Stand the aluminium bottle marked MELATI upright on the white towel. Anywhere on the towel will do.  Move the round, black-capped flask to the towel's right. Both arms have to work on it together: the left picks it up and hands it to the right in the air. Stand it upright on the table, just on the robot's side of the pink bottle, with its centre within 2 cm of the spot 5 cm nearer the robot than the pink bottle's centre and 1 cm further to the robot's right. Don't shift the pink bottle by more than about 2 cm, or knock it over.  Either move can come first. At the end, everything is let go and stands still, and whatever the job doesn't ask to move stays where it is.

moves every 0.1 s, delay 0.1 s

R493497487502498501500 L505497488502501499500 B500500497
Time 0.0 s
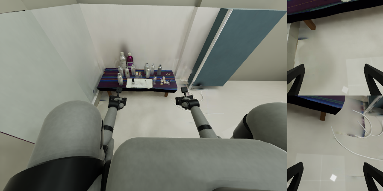C547 R587657383515566574597477501089e576605264 L446659382487565575598522498089e455606263

R484494475504496503500 L508494475504503498500
R487499476503497503500 L506499476502502498500
R487503474501497502500 L506503474501502498500
R483497472503495503500 L510496472503503497500
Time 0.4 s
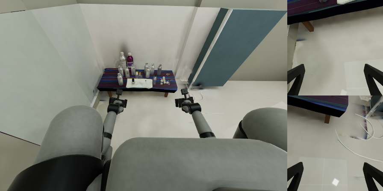C547 R583654376511562577598480503089e576607255 L449657376491562578598520496089e455608255

R480494469505494504500e497508460 L511491470505504496500
R481498466504495504500e495507459 L509497466504504496500e503505459
R481499464503495504500 L510496465503504496500e504504459
R482495467504495504500 L511495466503504496500
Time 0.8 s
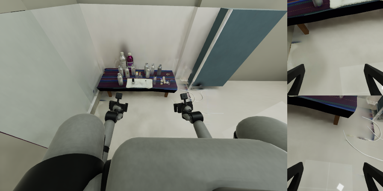C547 R575652364502558582598485509089e575609241 L454653365499557582599514492089e454610242

R482495468504495504500 L510494468504504497500
R480496467504494505500 L510495467504504496500
R480496467503494505500 L512494467503504495500
R481496467503494505500 L511494467503504496500
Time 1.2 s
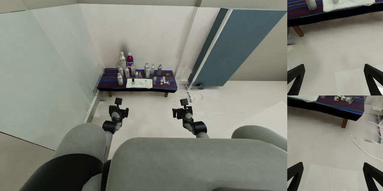C547 R568649351493552585598489514089e575609226 L459650353506551586599510488089e455609227

R480495468503494506500 L512493468503504496500
R482496470503495505500 L510495470502504496500
R487498479502496504500e512489482 L507497479502503497500e490489480
R489498483501496504500e516489488 L506497483502503498500e487489485
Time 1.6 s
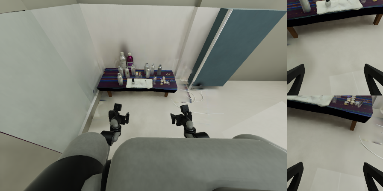C547 R561647340484547587598495521089e576605214 L463647341513547588598504483089e455606215

R492496486501497502500 L505497484501503499500
R492495487502498502500 L504496485501502498500
R493499487501498502500 L504498487
R494498490e516491497 L504497490501502498500e488492493
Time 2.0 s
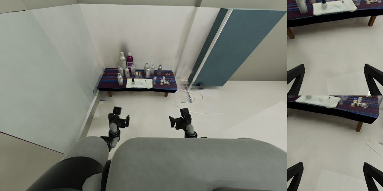C547 R558646334479545587597498524089e580602210 L464646336516544588598502481089e451603210

R494497493501498502500e520491500 L504496492e484491495
R495497494 L501498493
R495497494 L502498493500501500500
R495498493500499502500 L502497493501501499500
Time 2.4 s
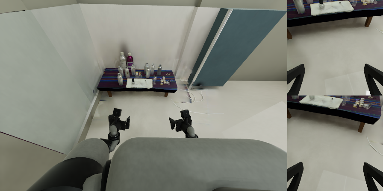C547 R556645331477544587596499526089e584599208 L466645333519543588598501479089e448600208

R496498494e513493501 L502497494e486492497
R497499497e513494503 L502498496e486493500
R499499500 L501499498
R499498501 L502498499
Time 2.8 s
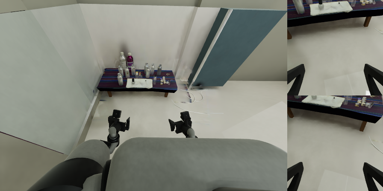C547 R555645329476544587596500527089e587597208 L466645331519543588598501478089e445598207

R499498501 L502498499
R499498501 L502498500
R499498501 L501498500
R499498501 L501498500
R499498501 L502499499
R499498501 L501498499
R499498501 L501498500
L501498500
L501498500
L502498499
L501499499
L501498500
L501498500
L501499500
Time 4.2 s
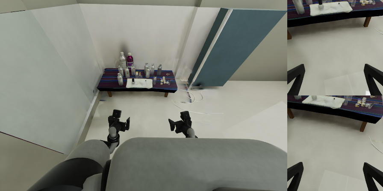C547 R555645329476543587596500527089e587597208 L466645331519543588598501478089e445598207

L501499499
hold
L501498500
L501498500
L501499499
L501499499
L501498500
hold
B505500500
B510501500
B514501500
B518502500
B518502500
B519503500
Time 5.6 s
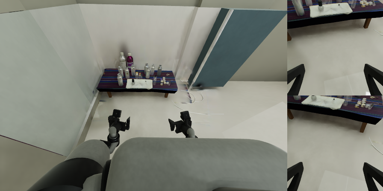C547 R557648329475543587596500527089e589601208 L468648331519542589598500478089e447602207

B519503500
B519503500
B519503500
B518503500
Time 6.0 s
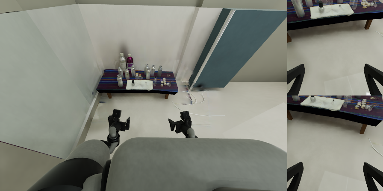C546 R558641330475543587596500528089e591594209 L469641332519542589598501479089e449595208

B518503500
B518502500
B519502500
B519502500
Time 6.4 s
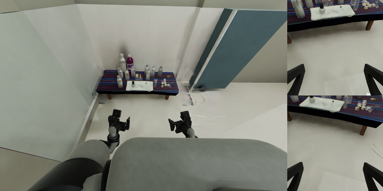C547 R556643334475543587596500527089e588596213 L467643336519542589598501479089e446597212

B519503500
B519503500
B518503500
B518503500
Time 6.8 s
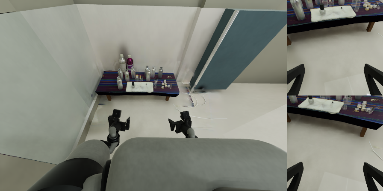C547 R558644328475543587596500528089e590597207 L469643330519542589598500479089e448598205

B518503500
B519503500
B519502500
B519502500
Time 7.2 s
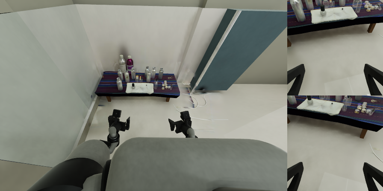C547 R555637332476543587596500527089e587590210 L466637335520542589598500478089e445591210

B519502500
B519503500
B518503500
B518503500
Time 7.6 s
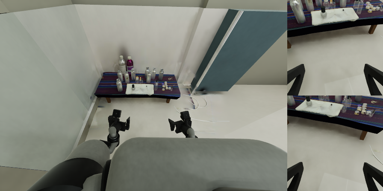C548 R561645325475543587596500527089e593598204 L472644327519542589598500478089e451599202

B518503500
B519503500
B519503500
B519503500
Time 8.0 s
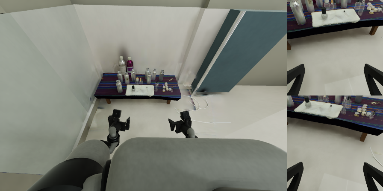C547 R556643333475543587596500528089e588596212 L467643335519542589598500479089e446597211

B519502500
B518502500
B518502500
B518503500
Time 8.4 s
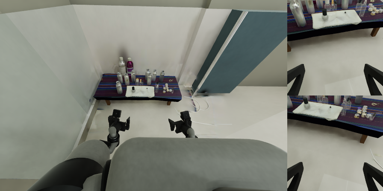C547 R558643330475543587596500528089e591596209 L469643332519542589598500479089e449597207

B519503500
B519503500
B519503500
B519503500
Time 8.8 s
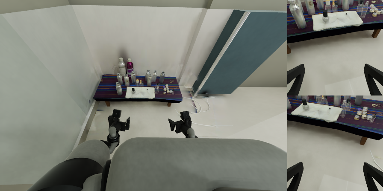C548 R555645334475543587596500527089e587598212 L466645336519542589598500478089e445599211

B518503500
B518503500
B518502500
B519502500
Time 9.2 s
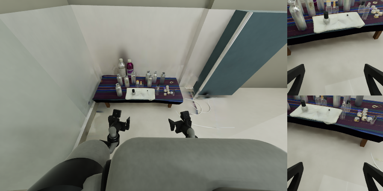C547 R555643331476543587596500527089e587596210 L466643334520542589598500478089e445597209

B519502500
B519503500
B519503500
B518503500
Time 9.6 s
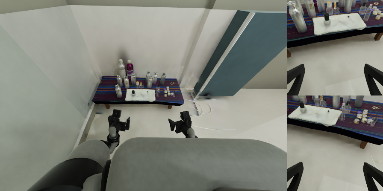C547 R556641329475543587596500527089e588594208 L467640331519542589598500479089e446595206

B518503500
B518503500
B519503500
B519503500
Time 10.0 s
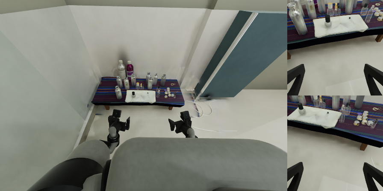C547 R558643331476543587596500527089e589596209 L469643333520542589598500478089e447597209

B519502500
B519502500
B518502500
B518503500
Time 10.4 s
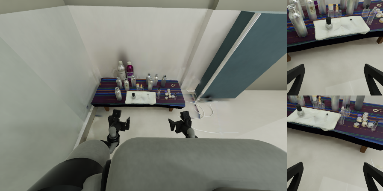C548 R557645331475543587596500527089e589598210 L468644333519542589598500479089e447598209

B518503500
B519503500
B519503500
B519503500
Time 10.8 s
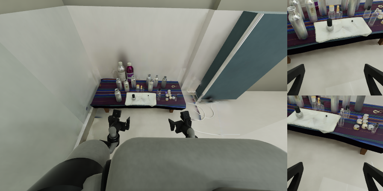C548 R560644330475543587596500527089e592597209 L471644332519542589598500478089e450598208

B519503500
B519503500
B518502500
B518502500
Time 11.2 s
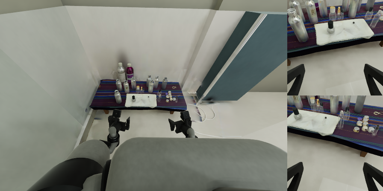C547 R557641333476543587596500527089e589594211 L468640335520542589598500478089e447594211

B518502500
B519503500
B519503500
B519503500
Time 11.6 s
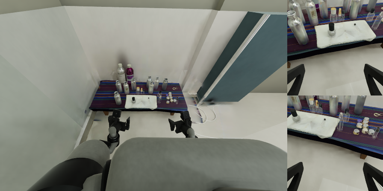C547 R554641330475543587596500527089e586594209 L465641332519542589598500479089e444595207

B519503500
B518503500
B518503500
B518503500
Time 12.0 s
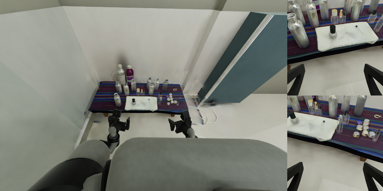C547 R557648333475543587596500528089e590600212 L468647335519542589598500479089e448601210

B519502500
B519502500
B519502500
B519503500
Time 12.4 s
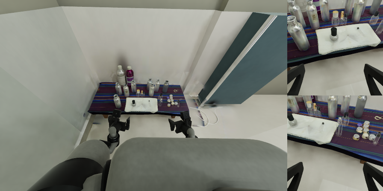C547 R557644331475543586596500528089e590597210 L468643332519542589598500479089e448598207

B518503500
B518503500
B518503500
B519503500
